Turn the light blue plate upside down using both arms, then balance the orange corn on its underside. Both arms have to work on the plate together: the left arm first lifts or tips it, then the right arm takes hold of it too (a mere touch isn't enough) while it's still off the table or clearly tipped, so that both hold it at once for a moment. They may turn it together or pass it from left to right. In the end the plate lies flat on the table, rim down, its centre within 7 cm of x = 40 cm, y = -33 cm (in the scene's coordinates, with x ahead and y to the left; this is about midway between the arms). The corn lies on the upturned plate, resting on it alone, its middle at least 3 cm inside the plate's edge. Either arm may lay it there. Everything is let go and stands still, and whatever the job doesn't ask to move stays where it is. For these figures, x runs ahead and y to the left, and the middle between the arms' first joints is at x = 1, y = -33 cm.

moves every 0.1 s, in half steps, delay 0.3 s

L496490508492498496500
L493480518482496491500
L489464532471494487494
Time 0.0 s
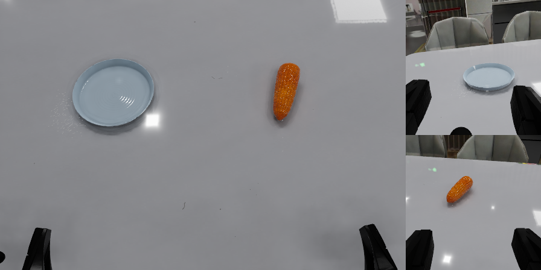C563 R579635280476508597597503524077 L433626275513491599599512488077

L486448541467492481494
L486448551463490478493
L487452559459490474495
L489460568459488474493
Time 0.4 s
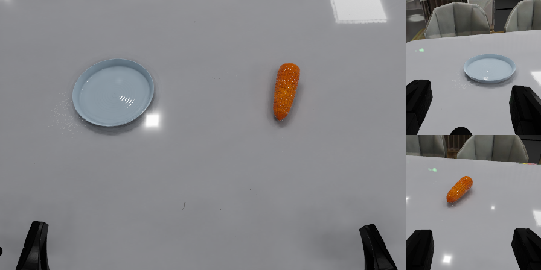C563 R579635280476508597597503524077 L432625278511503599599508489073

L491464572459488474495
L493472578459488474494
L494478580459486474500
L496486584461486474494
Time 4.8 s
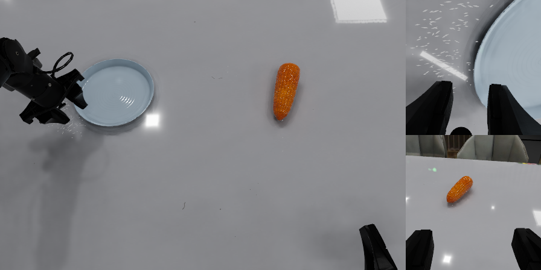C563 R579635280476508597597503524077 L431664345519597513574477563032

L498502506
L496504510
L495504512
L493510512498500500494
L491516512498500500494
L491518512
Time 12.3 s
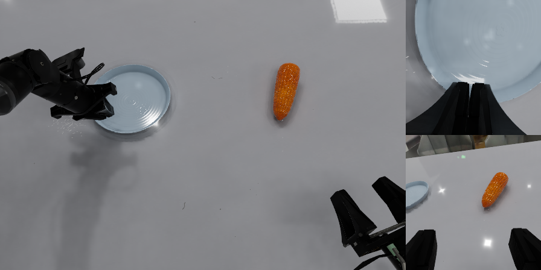C563 R565629291461518590590528533071 L450663343532593519591464520000

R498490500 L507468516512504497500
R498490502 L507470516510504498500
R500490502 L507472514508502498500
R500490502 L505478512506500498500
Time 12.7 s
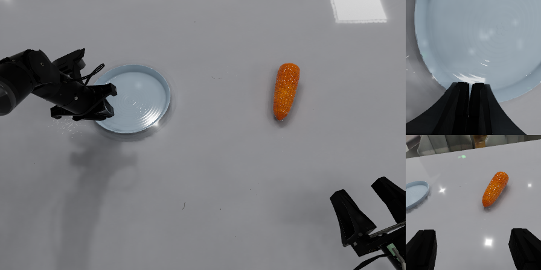C563 R565629291461518590590529533071 L450663343532593519591464519000

R500494500 L504488506
R500496500 L502496502
hold
hold
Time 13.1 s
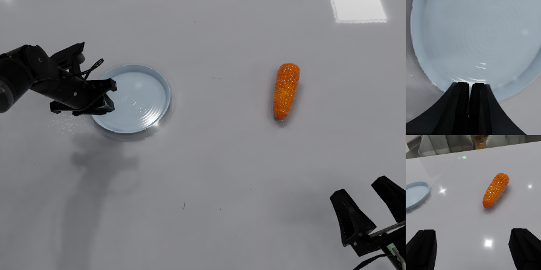C563 R565628291461517590590528534071 L450660345533592522591463517000

hold
hold
hold
L494500502496494500514
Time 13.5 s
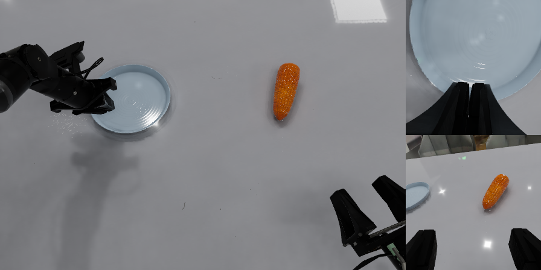C563 R565628291461517590590527534071 L451659345533592522591463517000

L486500503492486500508
L478502505486476501509
L466508502480468503500
L460514502478466503512
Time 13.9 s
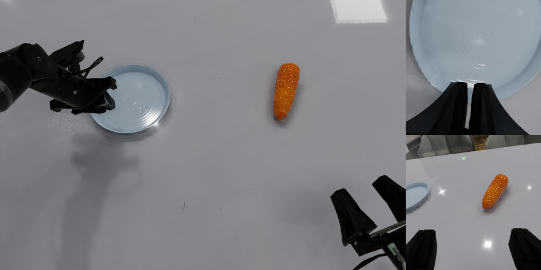C563 R565628291461517591590528534071 L451659346533591523591462517006

L458516500478466505509
L462516498480470505505
L470516495484480503500
L472516495486484503506
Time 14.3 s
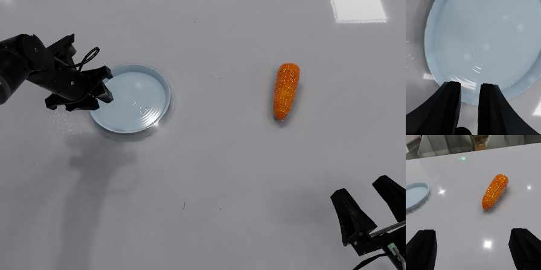C563 R565628291461517591590528534071 L448657348530593522587464533018

L472516497488482505506
L470516497486480505500
L470514497486480505500
L472516495488484505500
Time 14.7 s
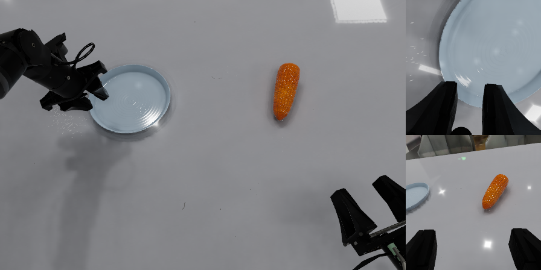C563 R565628291461517591590528534071 L445657348527594519583467544025

L476516493490490506500
L480516493492494504500
L482516493494496504500
L484514493494496504500
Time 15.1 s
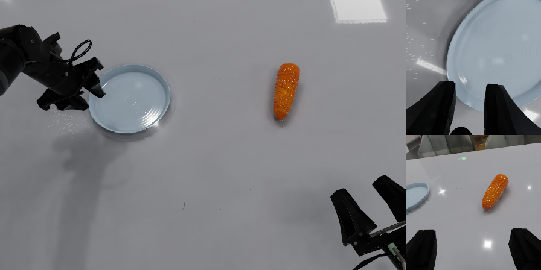C563 R565628291461517591590528534071 L443657349524595518579470553026

L484514493494496504500
L484514493494498504500
L486512493496498504500
L492508496
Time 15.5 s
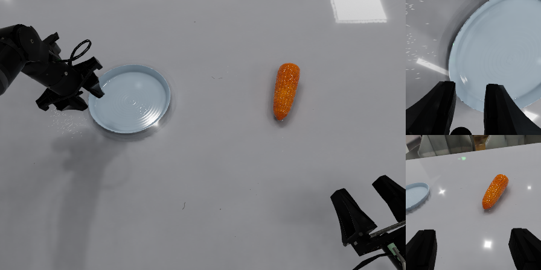C563 R565628291461517591590528534071 L442657349523596518579471554026

L496504496
L500504496
L500504498
hold
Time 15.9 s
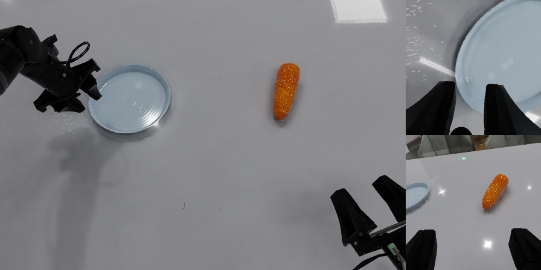C563 R565628291461517591590528534071 L440658348522596516579473555026

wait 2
L500506498498500500500
L500512496
L500512498
L500516498498498500500
L500516500498498500500
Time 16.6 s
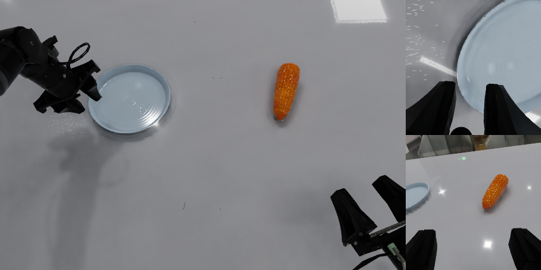C563 R565628291461517591590528534071 L440659348522596516579473555026

L500514502
L498516502
L498516502500498500500
L498514502
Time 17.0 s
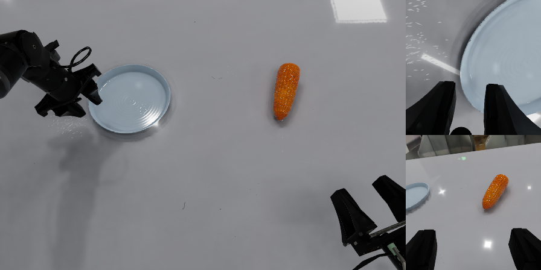C563 R565628291461517591590528534071 L440661347521597513579475556026

L498516502498498500500
L498516502
L498514502
L498514502
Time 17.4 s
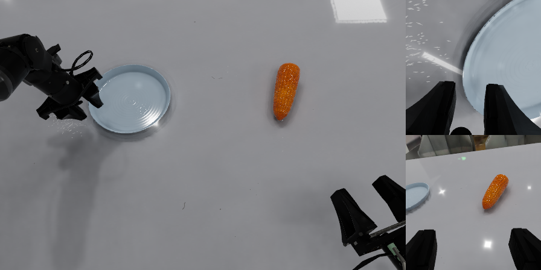C563 R565628291461517591590528534071 L440663346521597512579476557026

L498516502500498500500
L500516502
L502516504500498500493
L502518504500498500493
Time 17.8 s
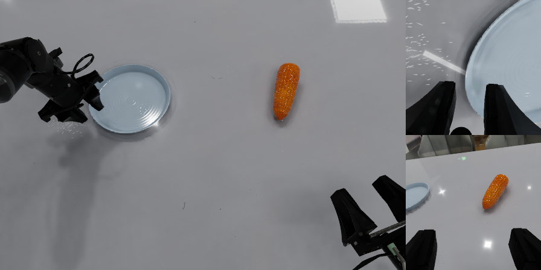C563 R565628291461517591590528534071 L440666345521597511578476557026

L504514506
L504516506
L506516506
L506512506
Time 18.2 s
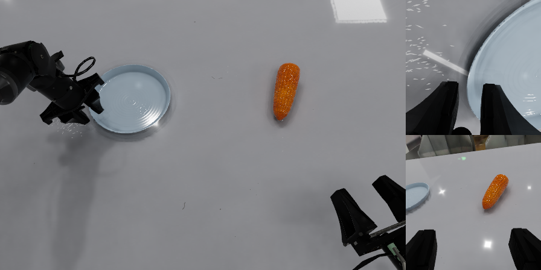C563 R565628291461517591590528534071 L440668345521597510578477558020

L508514506
L508516504
L508512504
L510514504
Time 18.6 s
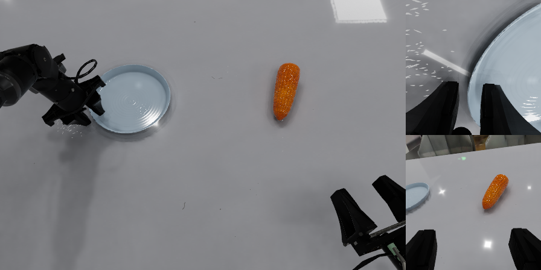C563 R565628291461517591590528534071 L440670346521597510578477559020

L512514505
L512510505
L512512505
L512518507
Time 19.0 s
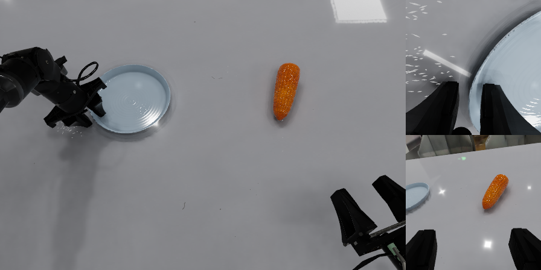C563 R565628291461517591590528534071 L440673346520597510578478559020

L500500500500500500500
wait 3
L502502500500500500480
L502502500500500500480
L502502500500500500493
hold
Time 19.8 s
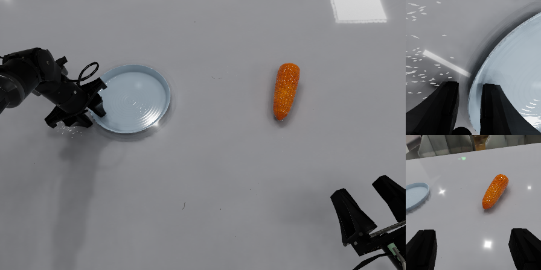C563 R565628291461517591590528534071 L440673346520597510577477559014

L500504498
L500504498
hold
hold
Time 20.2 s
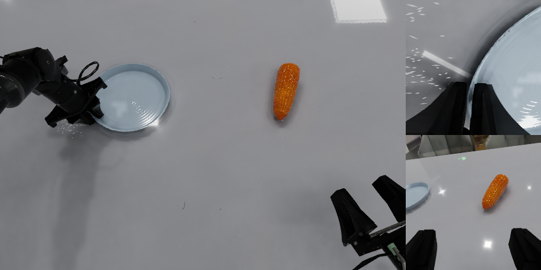C563 R565628291461517591590528534071 L440673346520597511578477559005

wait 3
R496498504500498502487 L502490498502500496496
R490498508498498504487 L504476498504500494496
R481496511498496506493 L508458498508502490496
R477496515498494506500 L510442498511504486496
R475494519496494508500 L520434499517512487497
R471494519496492508500 L530432501521520489498
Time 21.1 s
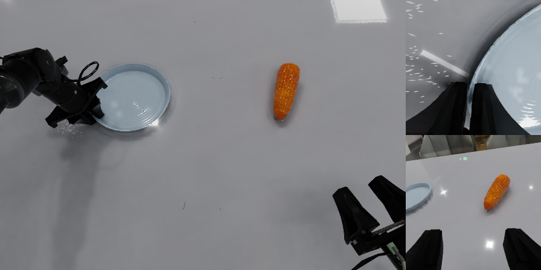C563 R564628292460516590589529534059 L441672346522597511577476559004

R467494519496492508500 L546430504528532493498
R467496519496492508500 L558428511534540494498
R467498519496492510500 L566430511538544496498
R467498519495492512500 L568432509538544496498
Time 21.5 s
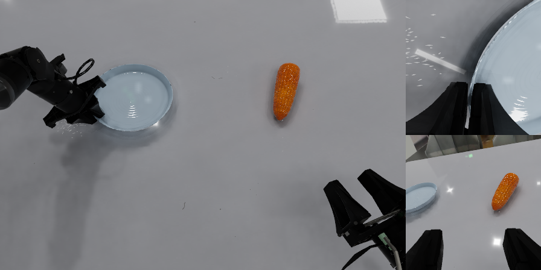C563 R560628295457517589587533536059 L443667344528595513579470554003

R467500517496490510500 L568430509540544496498
R465496514496490510500 L566430509540544498498
R465498512496490510500 L566428507542544498498
R465500512496490510500 L566428505542542498498
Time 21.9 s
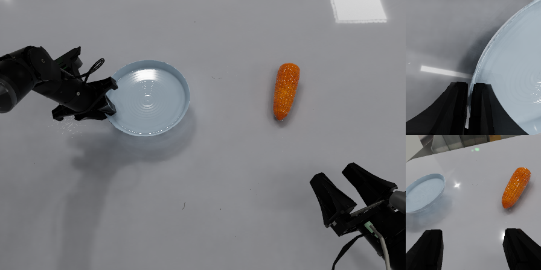C563 R555629298453519586584539538059 L452661343533592519588462529003

R465500512496490510500 L564428503544542498498
R465500510496490510500 L564428503544540498498
R465500510496490510500 L562426503546540498498
R466502508494490510500 L560426501546538498498
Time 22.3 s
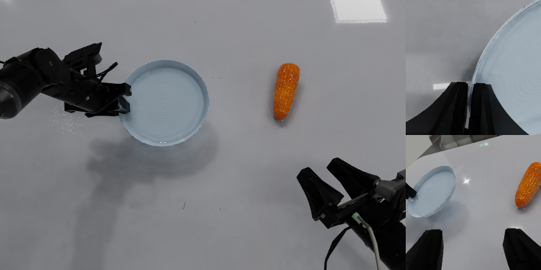C563 R550630300448520583580544540059 L461655342539589524592460501003

R466502508493490512500 L560424499546538500498
R468502507493492512500 L558424499546538500498
R468502507495492512500 L556424496548536500498
R468500507496492510500 L556426495548536500498
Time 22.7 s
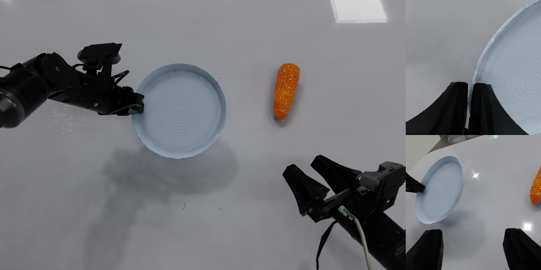C563 R544632302442521579576549542059 L470649339545585529589463472003

R470500505496492510500 L550428494546532500498
R474498503496492510500 L544432498542528500498
R480496501498492508500 L538436500538522498498
R484492501500494508500 L532442503534516498498
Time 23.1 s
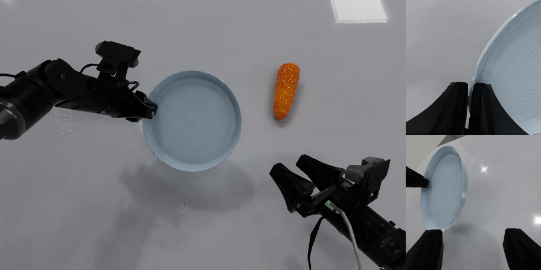C563 R539635303438522575572555543059 L478643336550580534580472447003

R488490501500496506500 L526446505530512497498
R492490502 L524450507526508497498
R494488500 L520452507524508495498
R494488500502498504500 L520452509522506495498
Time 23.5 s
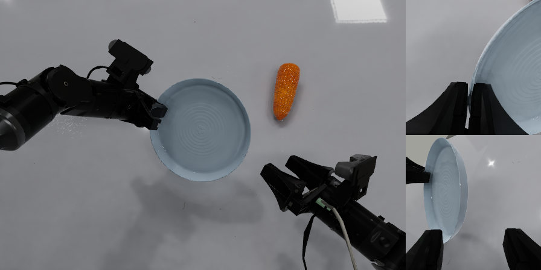C563 R536637304435523572568558544059 L483639333554576537571482432003

R494488500 L520452509522506495498
R494488502502498506500 L520452509522506495498
R496486500 L516456511518502495498
R498484500 L511460513516500495498
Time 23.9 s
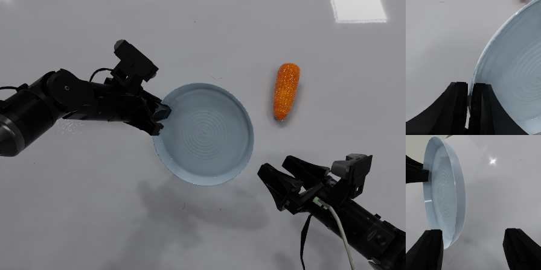C563 R535637304434523571568559544059 L485637332555574538567488426003

R500484500 L507462514512496493498
R502484500 L507464514512496493498
R502484500 L507464516512496493498
R502486500 L507464516512496493498
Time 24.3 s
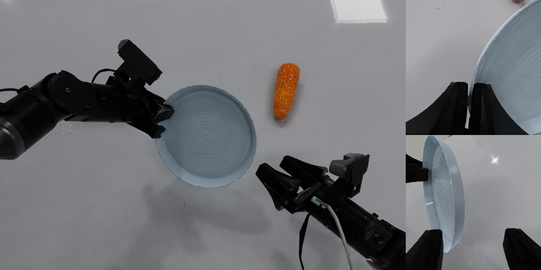C563 R534638304433523571567560544059 L486636331556573539564491424003

R502488500 L505468514510496494498
R502490500 L506476510506498496498
R502494500 L504486506
L502492504
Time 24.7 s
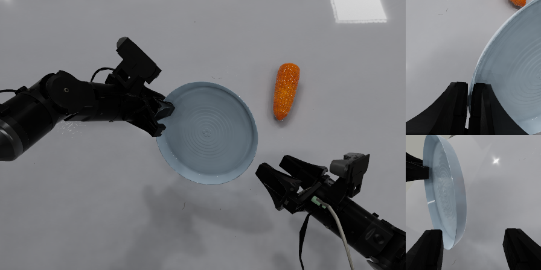C563 R534637304433522571566561544059 L486634332557571541565493424003

hold
hold
hold
hold
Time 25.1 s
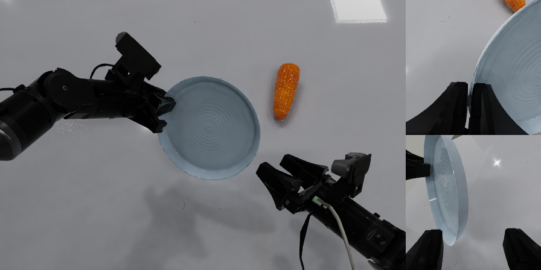C563 R534636304432521571566561545059 L487632333558569543565493424003

hold
R486498509496504498495
R469496519494506496495
R455500530492508496490
R452510536492506494493
R465516526492504494500
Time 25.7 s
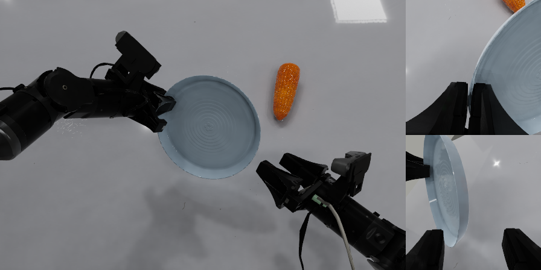C563 R533635305433521571566561544055 L487631333558569543565494424003

R471520523494502496492
R473518521496500496492
R473516521498500496495
R475512517
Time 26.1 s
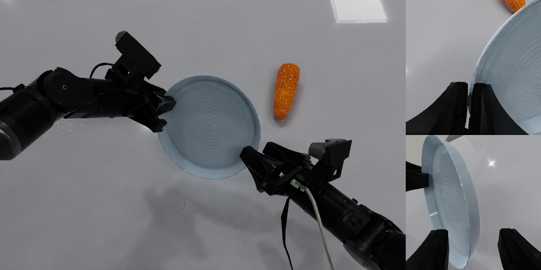C563 R526634310436523573568561540046 L487631333558569543565494424003

R479510511
R482508509
R484504507
R482502507
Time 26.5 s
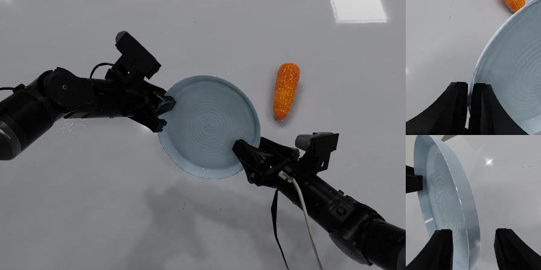C563 R523637314437525573569561539040 L487631333558569543565494424003

R482502507
R484502505
R488500501502496500461
R490498498502496500461
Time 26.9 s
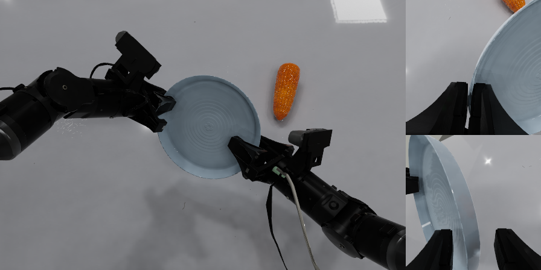C563 R521638316437526573570560538040 L487631333558569543565494424003

R492496496502498500476
R494496496500498500487
R494500496500498500488
R496500496500498500488
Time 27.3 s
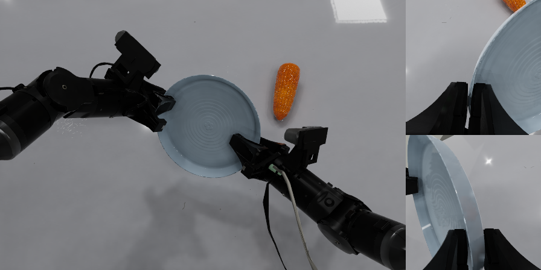C563 R520638317437525573569560539014 L487631333558569544565494424003

R496500496
R496500498
R496500498
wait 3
L502500498500500500517
L502500498500500500517
L502502496500502500512
hold
R502494500 L494502502
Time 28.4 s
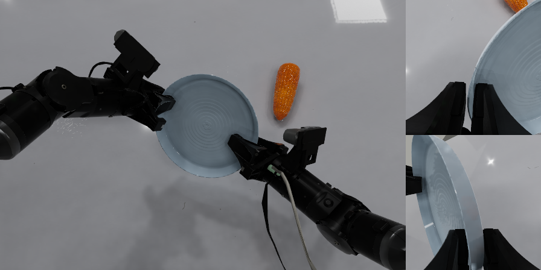C563 R519638317436525573569561540013 L487631333557569544565494424012

R502494500 L494502502
R502494500 L494502502
R502496500 L477482487
R502496500 L459462472
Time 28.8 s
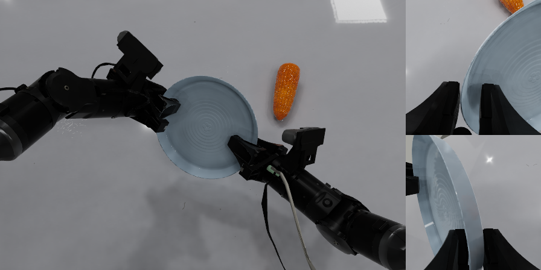C563 R519639317436526573569560539013 L488631333558569544565494424018

R502496500 L467466475
R502496500 L463464470498500500505
R502496500 L457464466496500502505
L457468466
R502498500513496487490 L450480462496500500506
